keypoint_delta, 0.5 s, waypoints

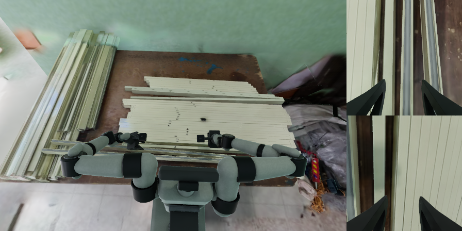R 230 1065 483, -18 94 30, 0 -31 95, 36. L -187 1068 451, 58 81 -3, -6 0 -100, 43. Camera 1185, 0 85 53, 100 0 0

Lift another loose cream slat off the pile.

R461468476499487574496432577 L500500500500500505500500496
